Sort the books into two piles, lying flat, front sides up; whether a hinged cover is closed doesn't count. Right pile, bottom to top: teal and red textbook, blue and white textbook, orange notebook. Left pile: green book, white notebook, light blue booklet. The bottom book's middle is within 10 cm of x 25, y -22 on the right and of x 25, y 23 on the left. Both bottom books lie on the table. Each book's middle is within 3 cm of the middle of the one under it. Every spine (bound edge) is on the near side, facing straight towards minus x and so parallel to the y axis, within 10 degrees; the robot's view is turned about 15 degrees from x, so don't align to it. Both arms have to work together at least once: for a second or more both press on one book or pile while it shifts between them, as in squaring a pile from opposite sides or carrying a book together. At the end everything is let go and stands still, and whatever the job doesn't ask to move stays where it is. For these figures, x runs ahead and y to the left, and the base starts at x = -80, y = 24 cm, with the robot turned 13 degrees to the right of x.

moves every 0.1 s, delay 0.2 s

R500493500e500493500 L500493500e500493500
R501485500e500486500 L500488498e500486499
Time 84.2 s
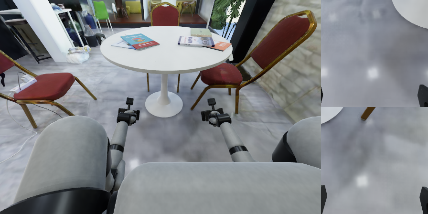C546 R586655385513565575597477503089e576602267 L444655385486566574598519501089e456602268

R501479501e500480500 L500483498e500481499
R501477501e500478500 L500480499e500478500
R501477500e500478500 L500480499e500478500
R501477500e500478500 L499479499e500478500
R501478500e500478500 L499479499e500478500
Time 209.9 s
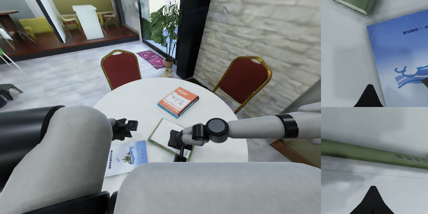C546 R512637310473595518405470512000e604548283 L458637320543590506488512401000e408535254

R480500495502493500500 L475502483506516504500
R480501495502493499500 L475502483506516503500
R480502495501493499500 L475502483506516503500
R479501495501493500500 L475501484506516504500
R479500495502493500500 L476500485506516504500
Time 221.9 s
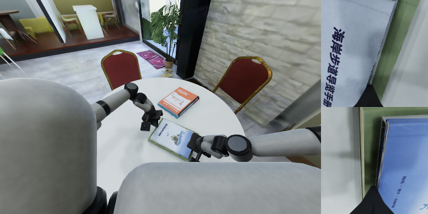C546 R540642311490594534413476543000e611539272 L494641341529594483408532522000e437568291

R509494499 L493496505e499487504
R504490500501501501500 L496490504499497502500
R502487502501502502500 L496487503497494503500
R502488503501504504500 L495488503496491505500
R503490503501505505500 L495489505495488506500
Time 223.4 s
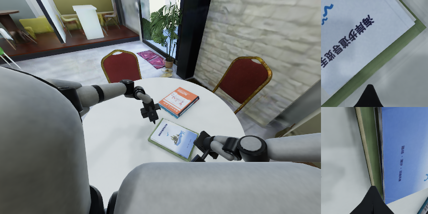C546 R544636310481591537426463555000e614533265 L491634342522592468407511466000e439549295

R503498500500507505500e499496499 L498498501492486507500
R502498499500506506500e499495499 L499497500491486506500
R503496502501506505500 L500497500491486506500
R504496505502506505500 L499498500492486507500
R504496504501507505500 L499498500492486507500
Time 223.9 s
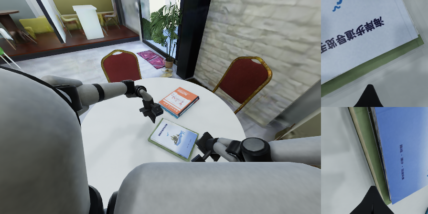C546 R544635309476589538435456563000e615532263 L490634342522589459421491440000e439547296

R505498501500507505500 L500497500491486506500
R505499501500507505500 L501497500491486506500
R505498502501507505500 L500497500491486506500e509492505
R504498501501506504500 L499497499492488505500e509492505
R504498501500505504500e499495500 L500496502494490505500
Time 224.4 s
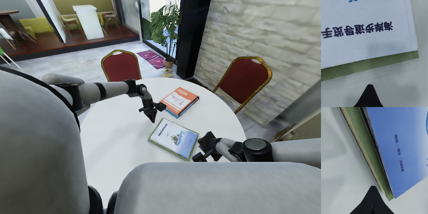C546 R546635310473587540445451568000e615532262 L488634342524584451442472424000e441546296

R503497502500505503500e498495501 L502496502495492504500
R503496504502503502500 L502497501496494502500
R500496504502502502500 L502498499498498501500
R501497503 L501498499
R501498502 L501498499
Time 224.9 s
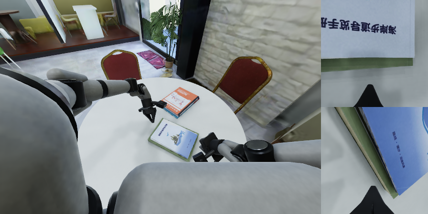C546 R546635309471586542451449571000e615532261 L488634343525582449454464419000e443545298

R501497503 L502497500
R501497502 L502497500
R501498501 L502498500
hold
hold
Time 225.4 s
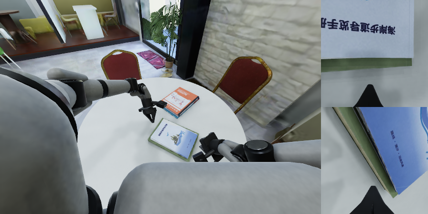C546 R547635309471586542452449571000e615533262 L488634343525582448454463419000e443545298

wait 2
R501512502 L500512500499499500500
R501522503500499500500 L499523500
R500526501 L500526498
R496520498 L502522496500500499500
R496516499499498501500 L503516500
R497511499 L502511501
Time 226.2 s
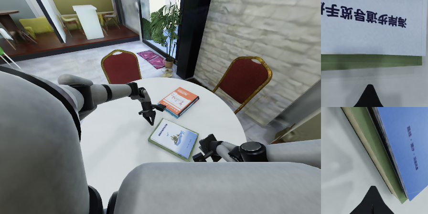C546 R548642311471586543452448571000e615537265 L487642342524581447456460419000e446549299

R497509499 L503508501
R495508499 L504508500
R495509499 L503509500
R496508499 L503508500
R496506498 L502506500e507500502
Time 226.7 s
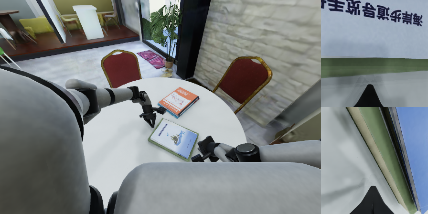C546 R548647312471586543451449570000e614541267 L488646342525581447456461419000e447552299

R497505498 L502505501e507499502
R497505498 L502505500
R498505499 L503503502
R498503499 L503501502
R498501499 L502500502
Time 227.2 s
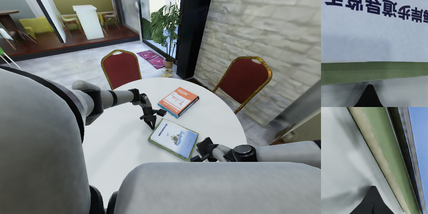C546 R547649311471586542451449570000e614543268 L488649342524581447456460419000e449553300

R497501498
R498501498
R497501498
R499500500
hold
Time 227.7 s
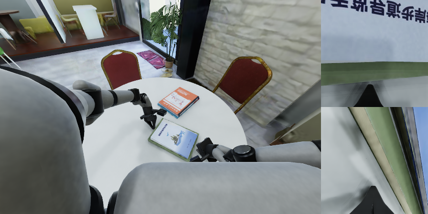C546 R547650311471586542451449570000e613544268 L488649342525582448456461419000e450553300

R499497500 L501498500
R500494500 L500496500
R498495501 L502497499
R496498503 L503498498
R496499503 L505499497
R495499503 L505500496
R495499503 L506500496
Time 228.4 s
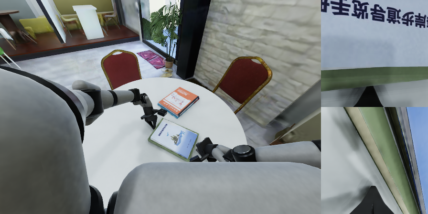C546 R546649312470585542451448570000e613544268 L490649342526581448455463419000e449553300

R495500502 L509499495499500499500
R494500503500499500500 L511498495
R493499502 L514498495499501497500
R487495504501498502500 L517498494499502496500
R484491506502498503500 L521498493498502496500
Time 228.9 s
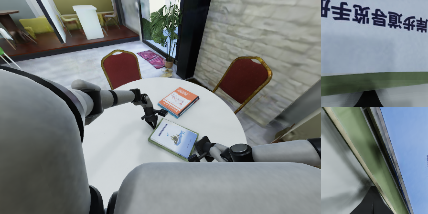C546 R544649313470585543451448570000e613545269 L490649342525582449456462418000e449553300

R482487508503498504500 L525496491498502495500
R478483509504497505500 L530494489498503494500
R478484509504497505500 L530494490498503494500e508498503
R475480510504496506500 L533492490498504493500e509497504
R472477511505496506500 L535489490498505492500
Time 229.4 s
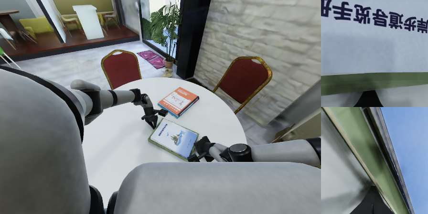C546 R545650313471586543451448570000e613545270 L490649342526582450458463417000e449552300

R470475512505496507500 L537488489498505492500
R469473513506495507500 L538487489498506491500
R469468514507494507500 L537483489497505492500
R470463514507494507500 L535479488497505492500
R469466514507494507500 L535482488497505492500
